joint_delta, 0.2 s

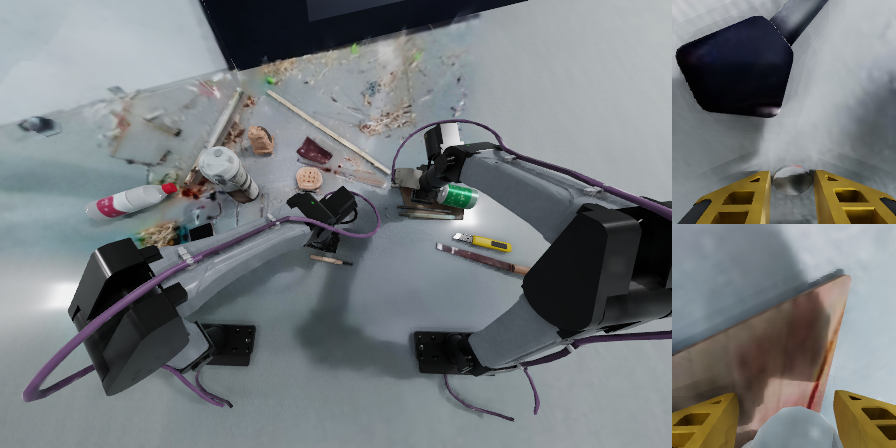R joints 9 121 85 -41 5 -72, 441 -256 23, 24 -4 -97, 96 -16 24, 50. L joints -45 119 82 -52 0 -30, 267 39 12, 0 0 -100, -27 -96 0, 20. Camera 160 -15 571, 28 3 -96, 3 -100 -2

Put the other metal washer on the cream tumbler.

R500534582395481503501 L505465545422497501497
